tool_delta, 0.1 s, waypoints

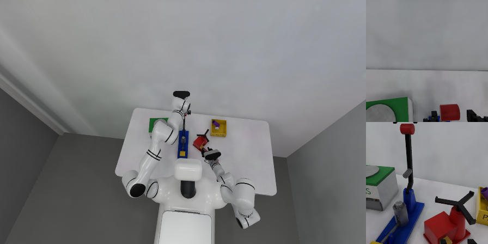R 160 1251 511, -19 58 79, 97 0 24, 35. L 9 1092 711, 3 90 43, 100 -1 -7, 49. Camera 1379, 0 86 51, 100 0 0

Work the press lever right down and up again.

R498500500500500500501 L498500515500501500502
